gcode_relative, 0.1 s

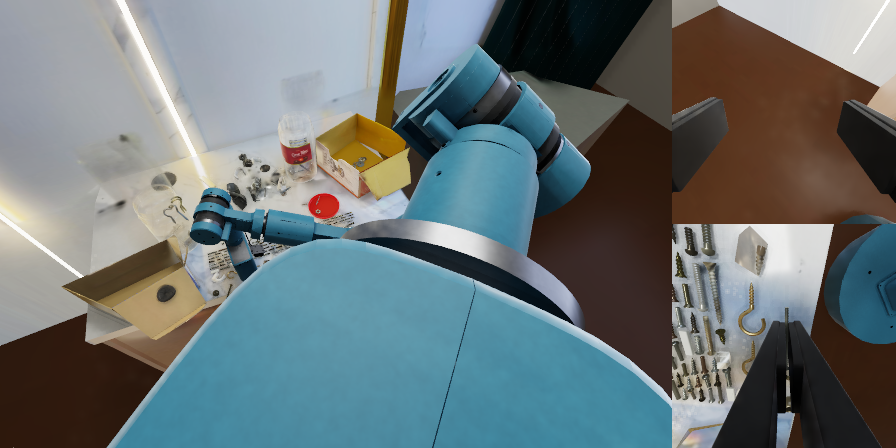R 428 -319 50, -1 0 -100, -80 61 1, 2. L 527 426 45, 74 2 -67, 0 -100 -3, 72. Base. Head -63 54. Camera 27 -56 841, 26 -52 -81, -89 -45 0

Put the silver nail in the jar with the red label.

T1 G91 G1 X3.9 Y-20.0 Z20.5 A0.0 B0.0 C0.0 S0.0
